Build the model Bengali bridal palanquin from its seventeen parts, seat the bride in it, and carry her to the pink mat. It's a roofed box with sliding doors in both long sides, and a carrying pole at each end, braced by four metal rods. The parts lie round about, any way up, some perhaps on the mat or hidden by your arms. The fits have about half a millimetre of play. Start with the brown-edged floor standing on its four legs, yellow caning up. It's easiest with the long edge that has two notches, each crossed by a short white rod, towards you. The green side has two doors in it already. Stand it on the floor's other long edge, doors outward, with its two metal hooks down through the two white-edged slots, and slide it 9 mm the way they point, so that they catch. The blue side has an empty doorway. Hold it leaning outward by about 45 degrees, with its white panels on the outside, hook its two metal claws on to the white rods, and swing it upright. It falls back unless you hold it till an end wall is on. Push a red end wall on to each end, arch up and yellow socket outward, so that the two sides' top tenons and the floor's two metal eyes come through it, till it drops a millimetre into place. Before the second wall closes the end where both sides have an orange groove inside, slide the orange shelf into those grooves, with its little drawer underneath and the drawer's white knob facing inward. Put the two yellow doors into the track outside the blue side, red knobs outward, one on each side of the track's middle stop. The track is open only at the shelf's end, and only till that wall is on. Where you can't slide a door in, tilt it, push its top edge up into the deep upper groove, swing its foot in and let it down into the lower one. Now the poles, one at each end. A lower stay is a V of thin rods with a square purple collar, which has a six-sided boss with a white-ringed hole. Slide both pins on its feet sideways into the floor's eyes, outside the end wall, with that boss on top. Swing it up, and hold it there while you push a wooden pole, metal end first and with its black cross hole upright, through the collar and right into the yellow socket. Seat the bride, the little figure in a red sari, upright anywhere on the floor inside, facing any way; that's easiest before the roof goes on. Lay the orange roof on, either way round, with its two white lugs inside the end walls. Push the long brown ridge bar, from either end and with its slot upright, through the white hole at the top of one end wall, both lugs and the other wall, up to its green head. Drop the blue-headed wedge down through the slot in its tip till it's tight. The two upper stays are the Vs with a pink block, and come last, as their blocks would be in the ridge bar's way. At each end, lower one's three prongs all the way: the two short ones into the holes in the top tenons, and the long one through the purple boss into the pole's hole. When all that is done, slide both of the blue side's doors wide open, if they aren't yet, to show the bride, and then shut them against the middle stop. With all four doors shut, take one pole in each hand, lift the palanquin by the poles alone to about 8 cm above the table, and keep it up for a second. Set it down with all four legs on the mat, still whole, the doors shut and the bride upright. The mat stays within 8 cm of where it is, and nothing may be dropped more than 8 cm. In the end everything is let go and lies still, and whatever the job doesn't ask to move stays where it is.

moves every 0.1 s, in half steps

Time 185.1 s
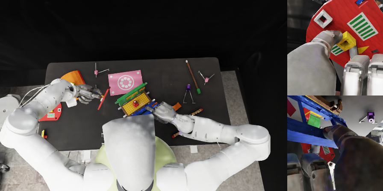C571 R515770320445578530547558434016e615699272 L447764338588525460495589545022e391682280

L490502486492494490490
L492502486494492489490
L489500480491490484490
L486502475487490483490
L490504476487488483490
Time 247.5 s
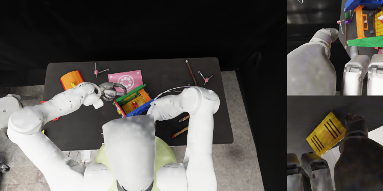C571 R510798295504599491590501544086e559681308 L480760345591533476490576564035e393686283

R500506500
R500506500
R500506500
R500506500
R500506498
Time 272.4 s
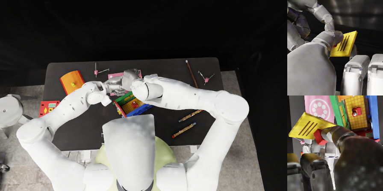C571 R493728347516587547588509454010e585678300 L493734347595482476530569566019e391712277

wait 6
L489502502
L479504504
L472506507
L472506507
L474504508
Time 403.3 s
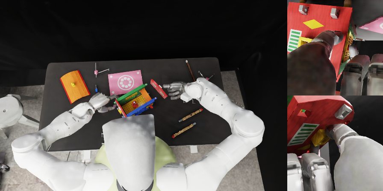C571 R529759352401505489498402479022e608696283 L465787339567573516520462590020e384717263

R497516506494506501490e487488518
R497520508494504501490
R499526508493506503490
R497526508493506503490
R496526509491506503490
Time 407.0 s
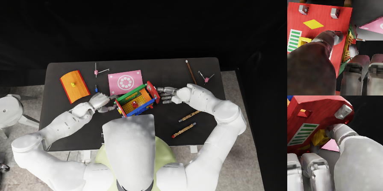C571 R523781356400500505500400501022e594700295 L465787339567573516520462590020e384717263

R494500499
R492500497
R494500497
hold
hold
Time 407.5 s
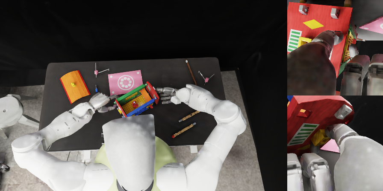C571 R522781355400500505500400501022e594700296 L465787339567573516520462590020e384717263

hold
hold
R496500497
R494500497
R496500497
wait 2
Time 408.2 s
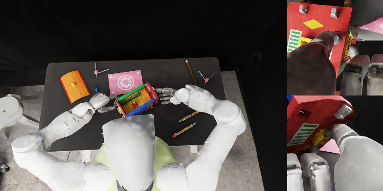C571 R521781355400500505500400501022e594700296 L465787339567573516520462590020e384717263

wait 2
R496500497
R494500497
R494500497
R494500497
R494500497
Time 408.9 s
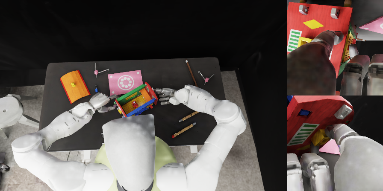C571 R520781354400500505500400501022e594700296 L465787339567573516520462590020e384717263

hold
hold
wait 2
R498500498
R494500497
R494500497
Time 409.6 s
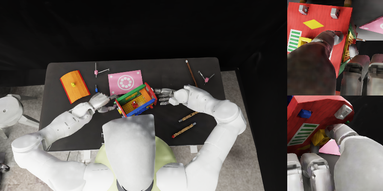C571 R519781353400500505500400501022e594700296 L465787339567573516520462590020e384717263

hold
hold
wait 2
R498500498
R496500497
R494500497
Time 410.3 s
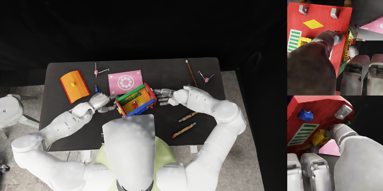C571 R518781353400500505500400501022e594700296 L465787339567573516520462590020e384717263

R493500495
R495500495
hold
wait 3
R498500500
R494500497
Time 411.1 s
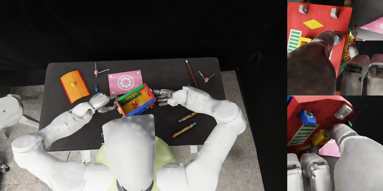C571 R517781352400500505500400501022e594700296 L465787339567573516520462590020e384717263

R494500497
hold
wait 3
R500502500
R500504500
hold
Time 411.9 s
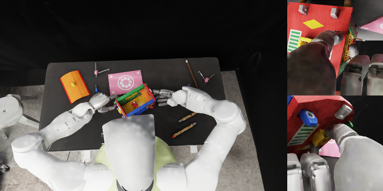C571 R517781352400500505500400501022e594700296 L465787339567573516520462590020e384717263

hold
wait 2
R502500500500502500517
R504500501500502500517
R504502501500500500514
hold
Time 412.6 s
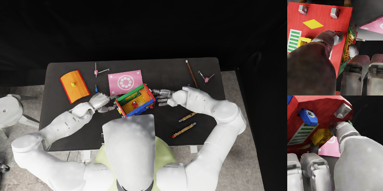C571 R517781352400500505500400501034e594700296 L465787339567573516520462590020e384717263

hold
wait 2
R509496504 L490500498
R521490508 L481500495
R524488512 L477500494
R524488512 L477500492
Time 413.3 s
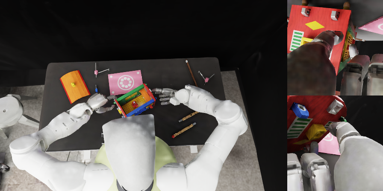C571 R521779354400500505500400501034e595699295 L461787338566573516520462590020e383716261

R525488510 L477500492
R520492503502498498500 L483488493500502500505
R513498496507494497500 L491478492498502502505
R511500494507494497500 L493472493
R513498494507494497500 L493472493496502501500
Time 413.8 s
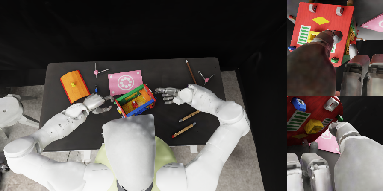C571 R525778353400502501498400497034e597697294 L458782336566574514521464591022e380713258

R513498494509494497500 L493474493
R511498496509494497500 L493474493497502504500
R509500495504496499500 L493478495495502503500
R507500495504496499500 L497476495496502501508
R507502493507494497500 L501474494498502502508
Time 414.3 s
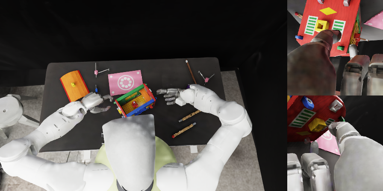C571 R527778352400504496496401491034e598697293 L457776334565575510524467591027e378708255

R505502493509494497500 L501474494498502502505
R506502491509494497500 L499472494495502503500
R506502491507494497500 L499472494
R505502493507496497500 L499472496496502501500
R505500493507496497500 L501472494
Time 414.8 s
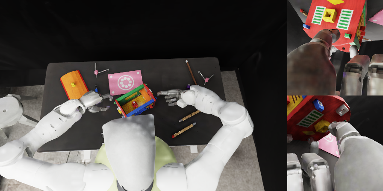C571 R529779349401507491494402484034e599696292 L457769332564577506526471592030e376705253

R507502493507494497500 L501472494498502502500
R507502493507494497500 L499476494495502503500
R506502491507494497500 L501474492495504505500
R505502493507494497500 L501472492495504505500
R505502493507496497500 L501472492495502503500
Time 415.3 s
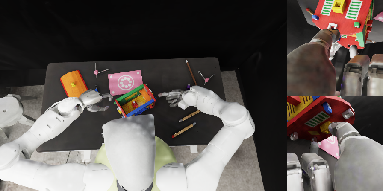C571 R530779347402511485492403477034e600695292 L458761330561579501530476592030e375702251

R506502491509496497500 L501474492495502503500
R507502493509494497500 L499474492495504505500
R507502493507494497500 L501474492495504503500
R505502493507494497500 L501474492495502503500
R506502489509494497500 L502476486493504507500
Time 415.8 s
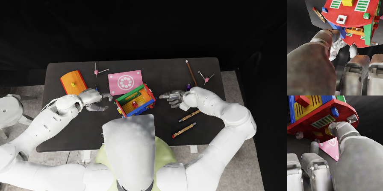C571 R531780344403515481492405470034e601694291 L458755327558582495534482592030e374700249

R508502487511492496500 L503478484490508508500
R510504488511490496500 L503478482490508508500
R510504488511490496500 L505478481492508509500
R508504487511492496500 L503480482492506509500
R511504486513490494500 L503488480490508512500
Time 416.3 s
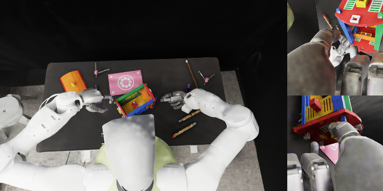C571 R533781341405520474491408461034e602693289 L459750323551585485541492591030e374698249

R513504482516488493500 L504494476489510514500
R513504482516488493500 L507494475489510516500
R508504487511490496500 L505496481492508511500
R509504485513490496500 L505500481494508511500
R511504482515488495500 L505502474491510517500
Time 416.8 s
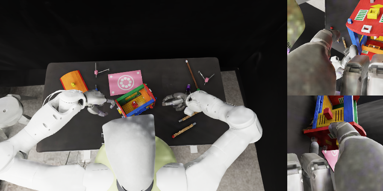C571 R536782335411530466492416447034e604692287 L460749316536589472549508587030e375698252

R513504482517486493500 L507502475491512519500
R510504488513490496500 L505502483496508511500
R510504488511492496500 L505504483496508511500
R511504482514488492500 L504508476493510517500
R511504482516486493500 L507510475495512517500
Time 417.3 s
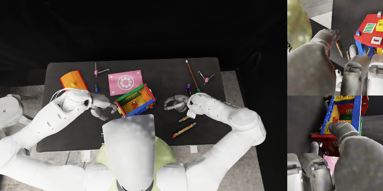C571 R539784330417540461494424436034e606690285 L462751310519591464555520581030e376698256

R508504487513490496500 L505508483498508514500
R508502489511494498500 L503512484498506512500
R508502487511492496500 L503518482496508511500
R508504487511492496500 L505522483496508511500
R508504489511492496500 L505522485498508512500
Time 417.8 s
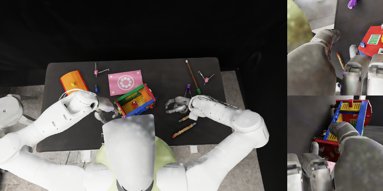C571 R542785327422547458497431428034e608689283 L462755305506592461558529576030e378698260

R510502488511490496500 L503522482498508512500e507488519
R505500493507494497500 L502514488499504508500e506484513
R503502494504498499500 L503514494499502506500
R505502493507496497500 L503522492499504506500
R507502493509494497500 L502526490499504506500
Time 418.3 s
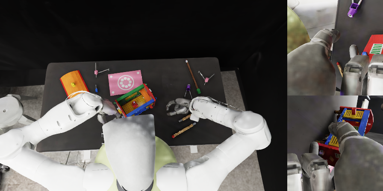C571 R543785324426552457499436423034e609688281 L463760303498591459558534574030e379697264

R505502493509494497500 L502528490499504506500
R505502493507494497500 L502528490499504508500
R505502493507494497500 L502526490499504508500e509492518
R505502493507494497500 L502526490499504506500e509488518
R505502493507496497500 L503524494501504506500
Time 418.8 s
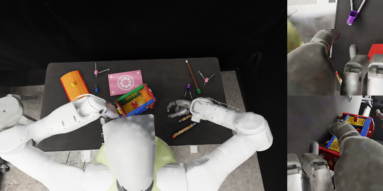C571 R544786322430556456502440420034e610688280 L463767300491591459559538571030e381697267

R505502493508496499496 L503526494501504506500
R505502493509494497500 L501526492499504506500
R505502493507494497500 L501528492
R505502493507494497500 L501528494501502504500
R506502491507494497500 L501528494501502506500e511494518
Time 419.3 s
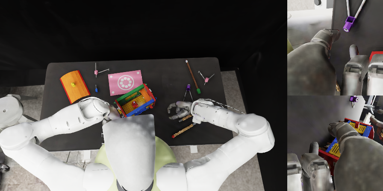C571 R546787320434561456506446416032e611687279 L464775298485590459559541570030e383698270

R505500493507494497500 L503528492499504506500e513492521
R505500493509494497500 L503526494
R505502493509496497500 L501526494501502504500
R505502493506496499500 L501526494501502506500
R505502493507494497500 L501528494
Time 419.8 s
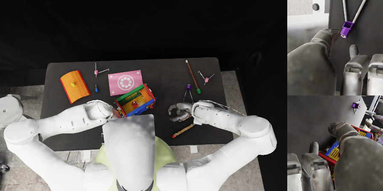C571 R547787317438566457509452413032e612686277 L464782297480589460558544568030e386699275

R506502491507494497500 L501528492499504504500
R505502493507494497500 L501528492499504506500e515496521
R505502493509494497500 L501528492e517494521
R505502493509494497500 L503526496501502504500
R506502491507494497500 L503526494501504506500
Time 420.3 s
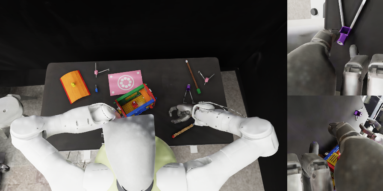C571 R549788315443570458513457411032e613686275 L464789295475588461558546567030e389699278

R503500492506496499500 L501526492
R508502487513492496500 L501516496
R512506480517486493500 L500504498
R514506478517484493500
R514506478517484493500
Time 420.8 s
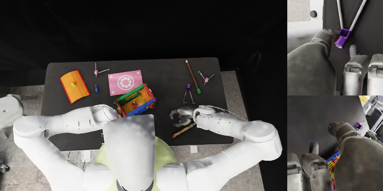C571 R552789310452578461522468408032e615685271 L464791295473588461558547566030e390700280

R514506478517486493500
R514504478519486493500
R512504480517486493500 Le505492507
R511504482515486495500 Le505490507
R511504484515488495500
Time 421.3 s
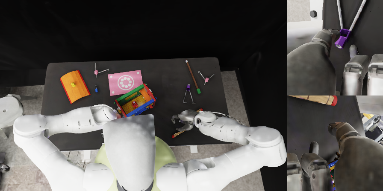C571 R555791304462587469533481407032e618684266 L464791295473588461558547566030e390699280

R509504485513490496500
R506502487511492496500
R506502487511492496500
R508502489511492498500
R508502491509492497500
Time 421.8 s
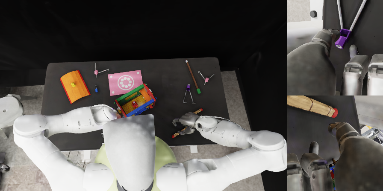C571 R557792300468591474540489409032e619683263 L464791295473588461558547566030e391699280

R506502491507494497500
R503502492507494497500
R503502494507496497500
R503502494506496499500
R503500494504496499500
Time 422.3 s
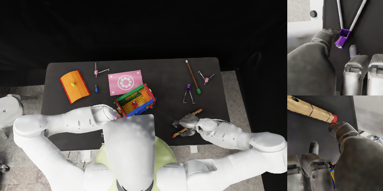C571 R558793298471593478544493411032e619683261 L464791295473588461558547566030e391699280

R503500494504496499500
R503502494504496499500
R503502494504496499500
R503500496506496499500
R503500496506496499500
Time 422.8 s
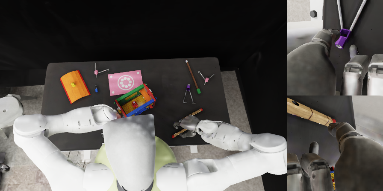C571 R559793297473594481548496412032e620682261 L464791295473588461558547566030e391699280

R503502494504498499500 Le505492507
R503502494505498497500 Le505492507
R503500494505496497500
R503500496504496499500
R503502496504496499500
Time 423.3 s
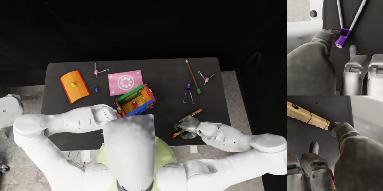C571 R560793295476596484551498414032e620681260 L464791295473588461558547566030e391698281

hold
hold
hold
hold
L502502500
L504504499
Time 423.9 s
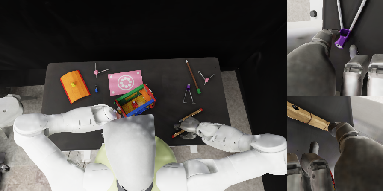C571 R560793295476596484551499414032e620681260 L465792295473588461558547566030e391698281

L503506496
L503506496
L505506497
L505506497
L505506495
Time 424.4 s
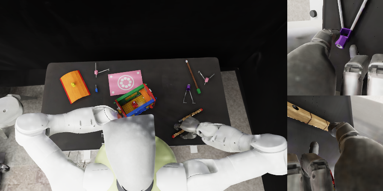C571 R560793295476596484551499414032e620681260 L465793294473588461558547566030e392699282

L505506497
L505506497
L503504496
L503504496500500502500
L503506496
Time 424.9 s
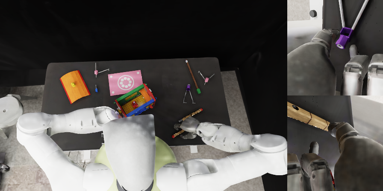C571 R560793295476596484551499414032e620681260 L466794293473588461558547566030e393700283

L503506496
L505506497
L505506497
L505506497
L505506497
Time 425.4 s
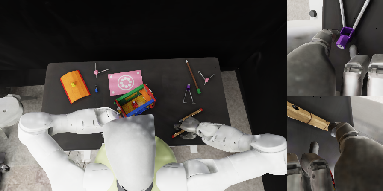C571 R560793295476596484551499414032e620681260 L467796292472588461558548566030e394701283

L503504494
L503504496
L503504496
L505506497
L505506497
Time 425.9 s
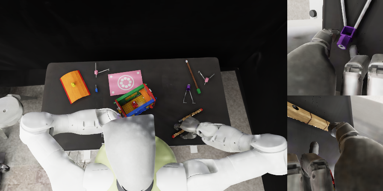C571 R560793295476596484551499414032e620681260 L468797291472588461558548566030e394702284

L505506497
L503506496
L503506496
L505506497
L505504497
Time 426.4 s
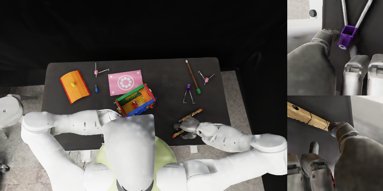C571 R560793295476596484551499414032e620681260 L469798290472588461558548566030e395703284

L505504495
L505506497
L502504498500500500469
L500500500500500500469
L500500500500500500487
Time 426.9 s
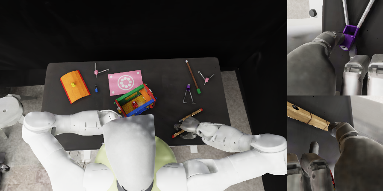C571 R560793295476596484551499414032e620681260 L470799290472588461558548566015e396704285

L500500500500500500487
L500500500500500500487
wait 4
R500502500
R498504500
R498506500
R498508498
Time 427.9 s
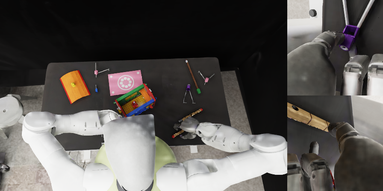C571 R560794295476596485551499414032e620682260 L470799290472588461558548566015e396704285

R498508498
R498508500
R498506500
R498506500
R498508500
